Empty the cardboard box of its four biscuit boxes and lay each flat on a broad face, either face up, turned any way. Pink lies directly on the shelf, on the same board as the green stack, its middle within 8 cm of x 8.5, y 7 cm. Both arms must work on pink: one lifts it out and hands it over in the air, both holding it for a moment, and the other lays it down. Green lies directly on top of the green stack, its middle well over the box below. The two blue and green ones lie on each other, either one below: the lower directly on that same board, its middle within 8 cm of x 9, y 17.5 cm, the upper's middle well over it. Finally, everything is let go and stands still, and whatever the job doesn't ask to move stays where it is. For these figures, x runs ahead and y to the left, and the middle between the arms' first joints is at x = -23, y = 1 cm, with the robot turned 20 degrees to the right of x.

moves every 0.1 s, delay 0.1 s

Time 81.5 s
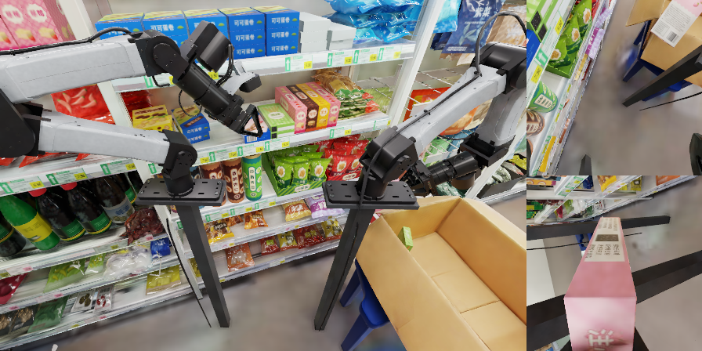C540 R590629381415553500553585503018 L492577384559577525554486417098

R408453529500503540500 L558516503517539482500
R414452524498503537500 L545517508517533483500
R421452521496504534500 L535518510517529484500
R437455515494504528500 L524515510514523486500
R451461511492504524500 L515514508510517489500
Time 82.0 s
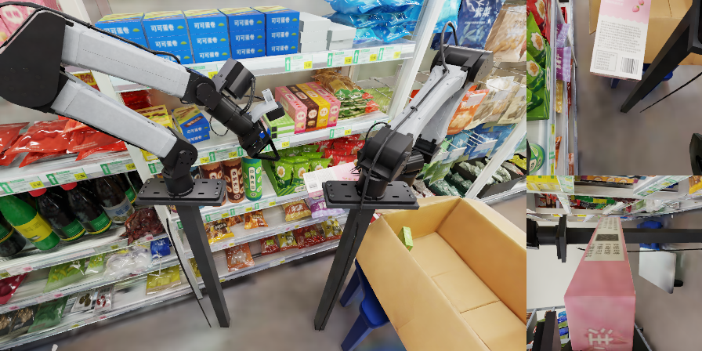C540 R557620388402519491518598507018 L505593386569572509520493402098

R468467508492505518500 L512504506508513490500
R479471507492505514500 L510500503506510491500
R488474506492505511500 L508496499504508492500
R492475505492505510500 L506496497502506494500
R494477503492504509500 L505496496501505495500
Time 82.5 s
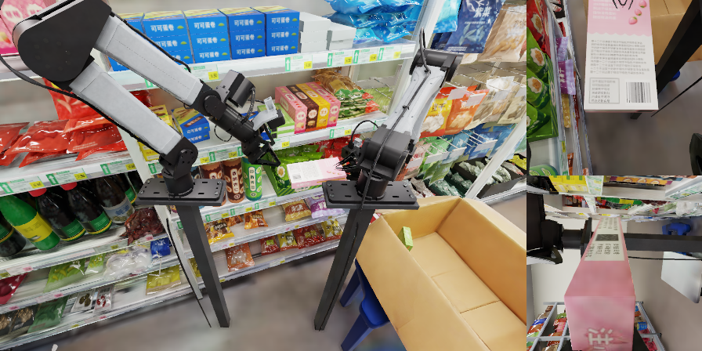C540 R547616390401508490507600506018 L507597389573568508511499401098

R495477502492504509500 L504497495500505496500
R495477502492503509500 L503498495499505496500
R495477502492503509500 L503498495499504496500
R495477501492503508500 L503498495499504496500
R495478501491503508500 L503498494499504497500
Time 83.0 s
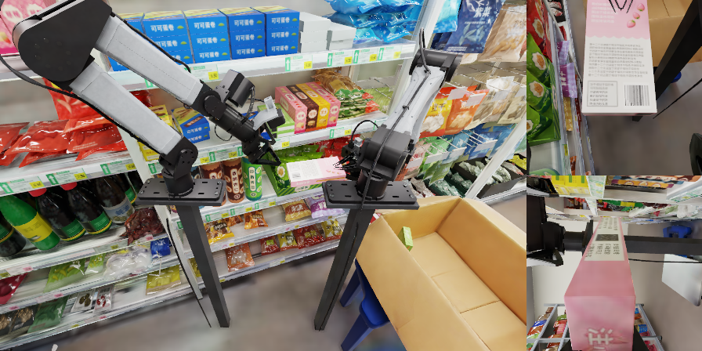C540 R546616390401507491506600507018 L507597389573567508510501401098

R495478501491503508500 L503499494498504497500
R495478502492503508500 L503499494498504497500
R495478502492503508500 L503499494498504497500
R495478502492503508500 L503499494499504497500
R495478501492503508500 L503498494499504497500
R495478501492503508500 L502499495499503497500
R496480501492502507500 L502499495499503497500
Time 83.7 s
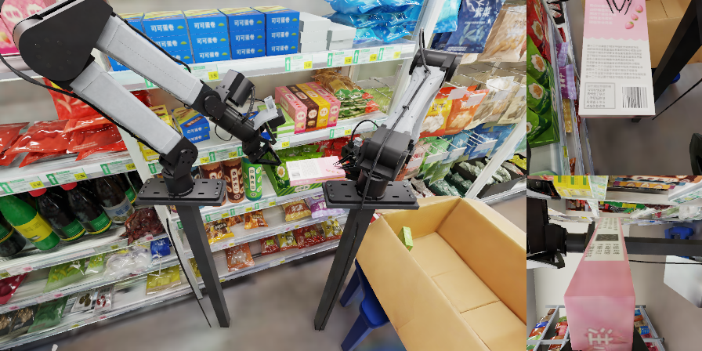C540 R546615390400506492505600506018 L507597389574567507509500400098

R497482501493502507500 L501500495499503498500
R498483501493501506500 L502499496499503498500
R498483501493501506500 L502499496499503498500
R498483501493501506500 L502499496499503498500
R498483501494501506500 L501499496499503498500
R498484501494501506500 L501499496499503498500
R498485501494501505500 L501499497
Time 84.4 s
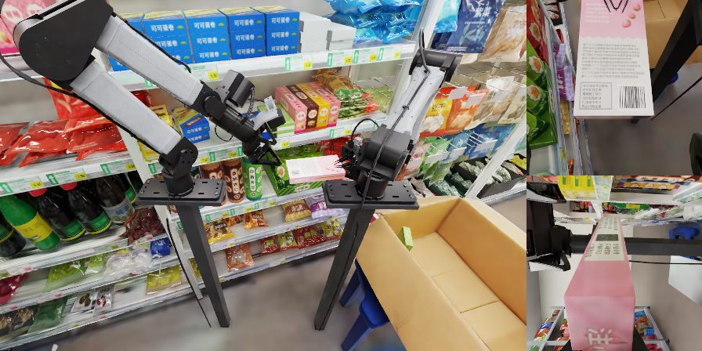C540 R546614390400504492504600504018 L508597388575566506508500400098

R498487501495501505500 L501500498
R498487501495501505500
R498488501495501505500
R498488501495501504500
R498488501495501504500
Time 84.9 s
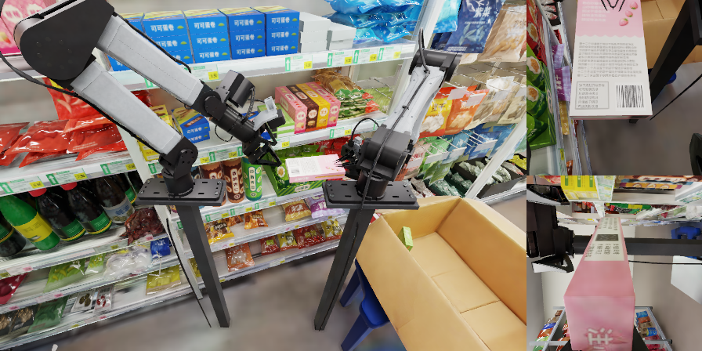C540 R545613390400503493503600503018 L508597388575566505507499400098

R498488501496501504500
R499488500496501504500
R499488500495501504500
R499488500495501504500
R499488500495501504500
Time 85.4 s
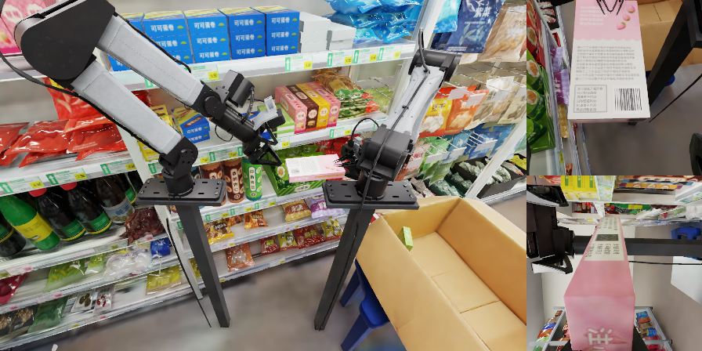C540 R545613390400503493503600503018 L508596388576565504506499400098

R499488500495501504500
R499488500495501504500
R499489500496501504500
R499492501497501503500
R500495501
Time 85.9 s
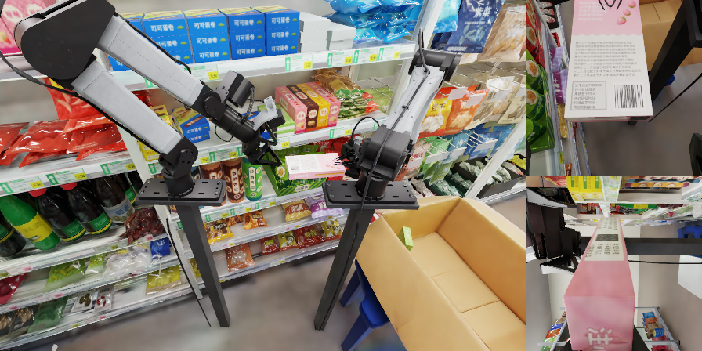C540 R545611390400500493500600500018 L508596388576565504506499400098

R500498501
hold
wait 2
L502503501
L505506502
L509511503500500499500
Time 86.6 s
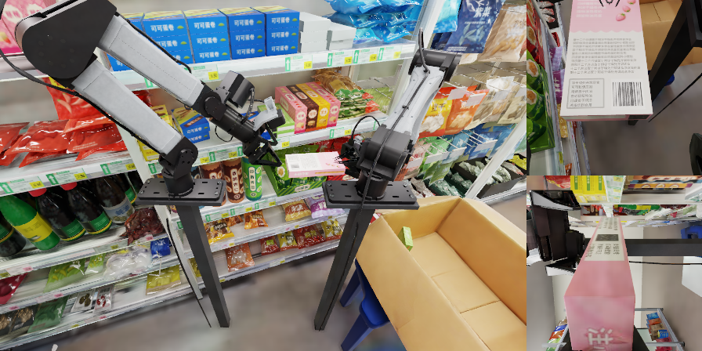C540 R545610390400499494499600499018 L508597388575566504506499400098

L513512504501499497500
L516509504502499496500
L518504505503499496500
L517498506503499496500
L513496507503498497500
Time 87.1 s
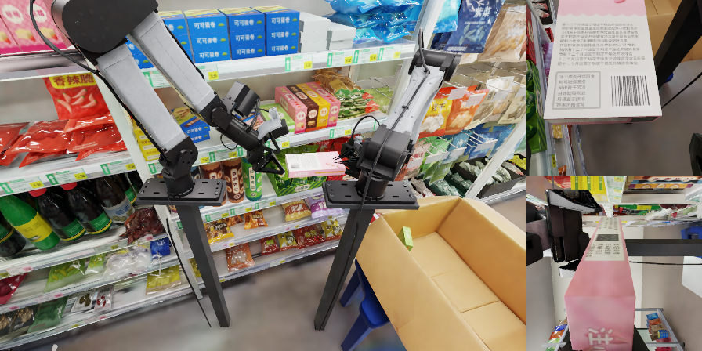C540 R545610390400499494499600499018 L511604388575566502505497400098

L510495507503497497500
L508495505502497498500
L506496504501497499500
L504497503
L503498503
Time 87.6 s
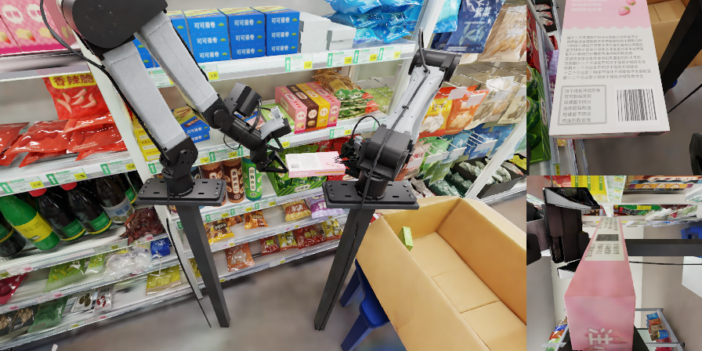C540 R545610390400499494499600499018 L513603389577564503505499400098

L503498503
L503498503
L503498503
L503498502
L503498502
L503498502
L503497503
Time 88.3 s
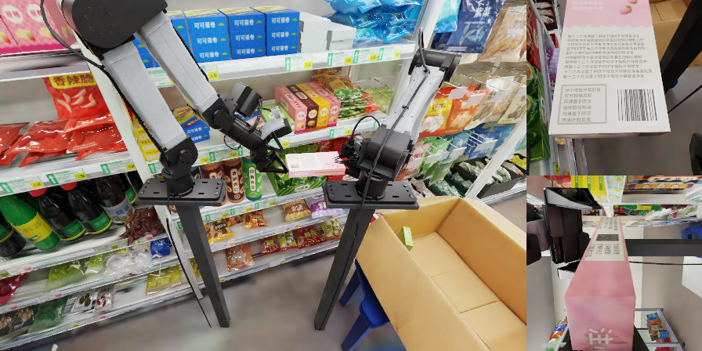C540 R545610390400499494499600499018 L513604389576564504506499400098

L503497502
L503497502
L503497502
L503497502
L503497502
L503497502
L503497502
L503497502
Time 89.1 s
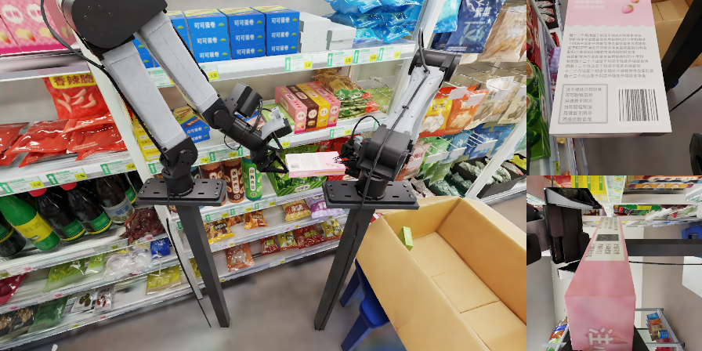C540 R545610390400499494499600499018 L513604389576565504507499400098

L503497502
L503497502
L503497502
L503497502
L502497502
L505498502
L508499502501501499500
L509499502
L510498503
L511498504502500498500
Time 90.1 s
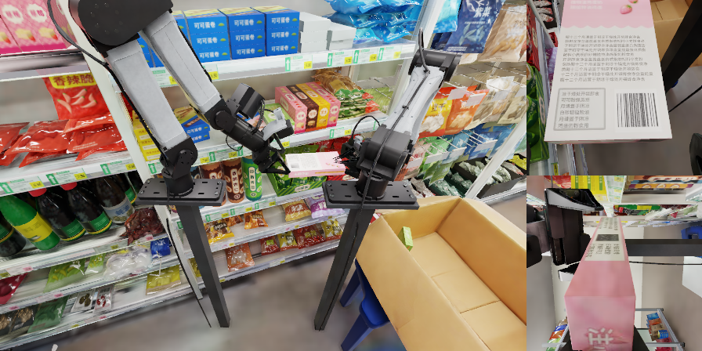C540 R545610390400499494499600499018 L514604389576565504506499400098

L510498504
L509500504
L510499504
L509499504
L510500504
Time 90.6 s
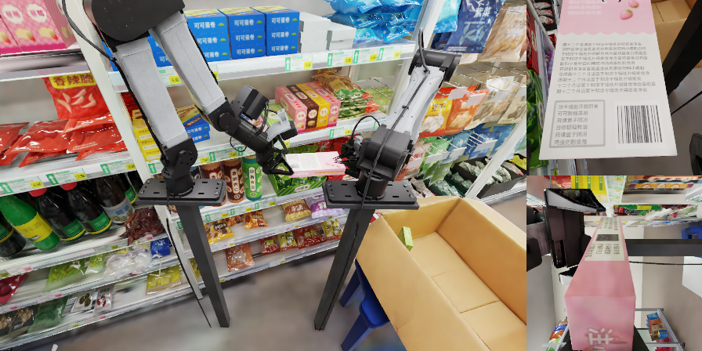C540 R545610390400499494499600499018 L517605389576565504506499400098

L510500504
L509500504
L509500504
L509501504
L508501503
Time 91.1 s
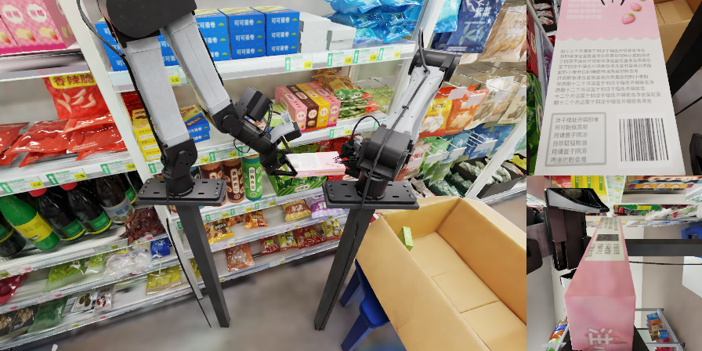C540 R545610390400499494499600499018 L519607389576565504506499400098

L509501503
L510501504
L509501504
L506500504
L504498503
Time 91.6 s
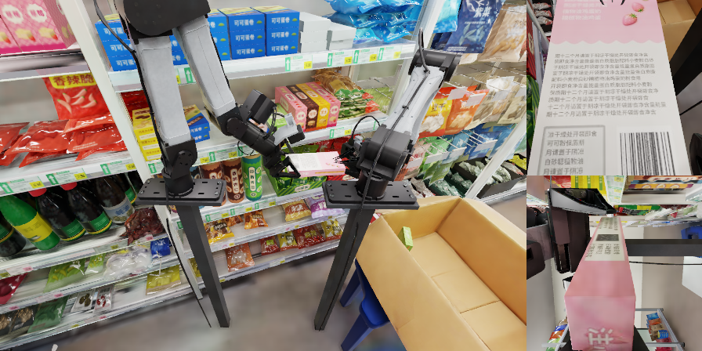C540 R545610390400499494499600499018 L521608389576565504506499400098

L504498503501500498494
L503499502501500499494
L503499502500500499487
L502499501500500499487
L502499501500500499487
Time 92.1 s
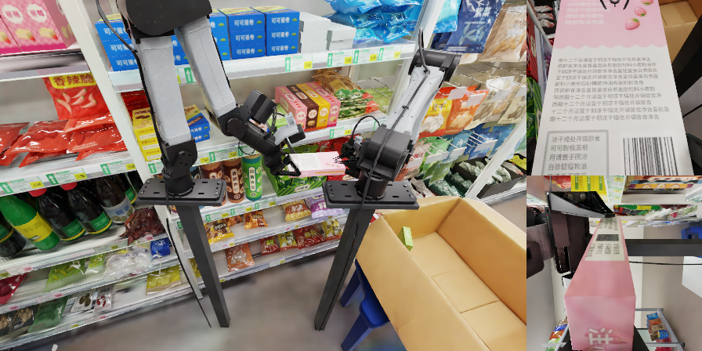C540 R545610391400499494499600499018 L522608390577564505506500400085

L502499501500500500487
L502499501500500500487
L502499501500501500487
L502499501500501499494
L502499501500501499494
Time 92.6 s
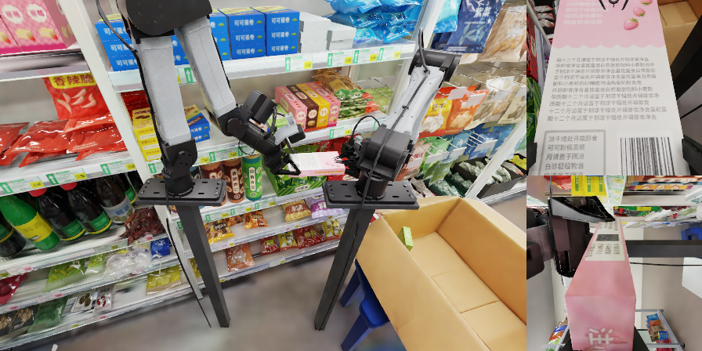C540 R545610391400499494499600499018 L522608390577564505506500400080

L502499501500501500494
L502499501500501500504
L502499501
L502499501
L502499501
L502499501
L502499501
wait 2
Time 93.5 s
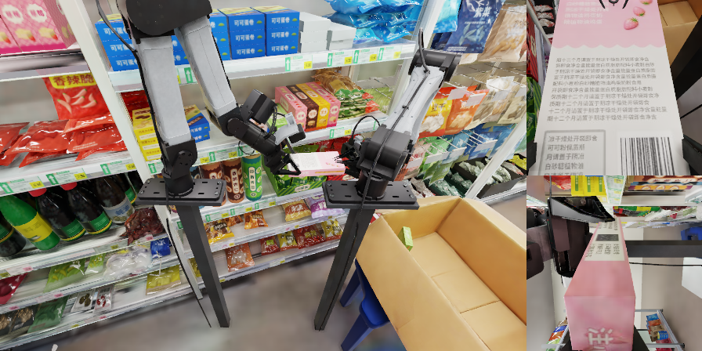C540 R545610391400499494499600499018 L522608390577564505506500400080

hold
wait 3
R499499499500500500540
R499499499500500500540 L502499500
R499499499500500500527 L502499500
R499499499500500500505 L499501498
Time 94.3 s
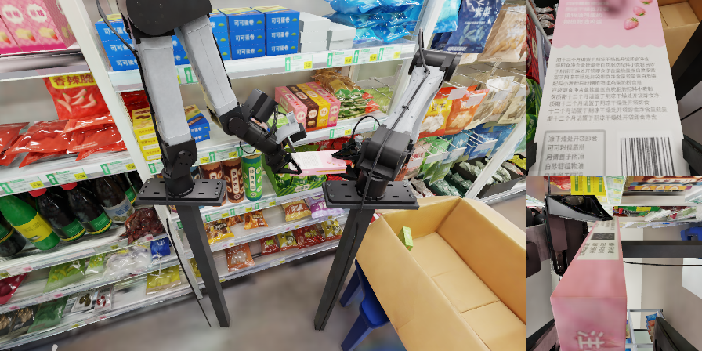C540 R545610391400499494499600499058 L523607390577564505506500400080

L498502498
L498502498
L498502498
L498502497
R507500500 L498502497
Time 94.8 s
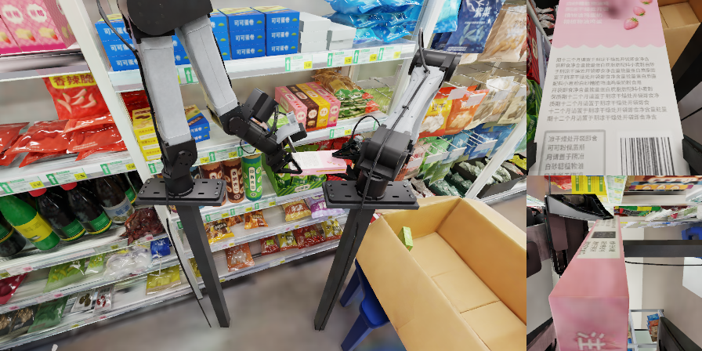C540 R545610391400499494499600499061 L523607390577564505506500400080

R513500500500499500500 L498501497
R524501501497499499500 L493500497500499501500
R534502501494499498500 L487499497500497502500
R541509501488504494500 L479496497500489505500
R542513498482507491500 L471493498501482508500
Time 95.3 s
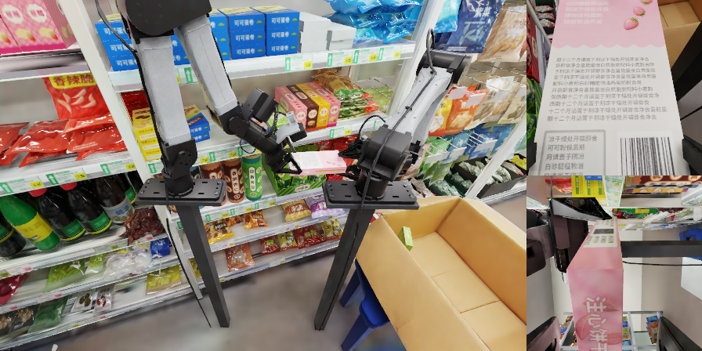C540 R551611392400501497501600498061 L522607391577564506507500400080

R543521495475511488500 L467485495501474508500
R545528495471514485500 L464482495502469507500
R548538495468517481500 L462475497503465504500
R551546494467519477500 L458472502503462502500
R554551494467520475500 L452471509502459500500
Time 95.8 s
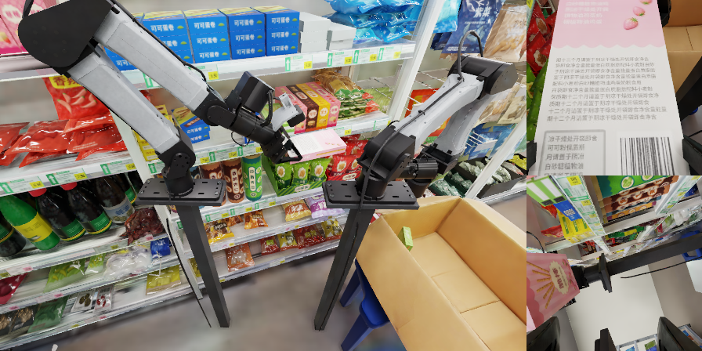C540 R566617390402512515506594466061 L518591386575560527530506405080

R559554494466521473500 L449465516503457497500
R563555493466522473500 L446464525503455494500
R565555492465523473500 L442466529502453493500
R569554491465525473536 L436479534502452495500
R572554490465526473536 L433487534502452496500
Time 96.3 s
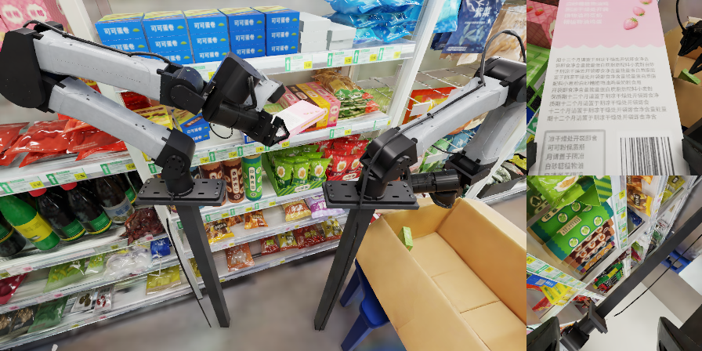C540 R583633386413541528510569429070 L505575387563554556566501425080

R576553489465527472519 L433494534503453496500
R579551489465528471500 L435495531504455496500
R580549488466529471500 L441496527506458495500
R582548488466530470500 L447496524508460496500
R580545488468530470500 L455502520508463497500
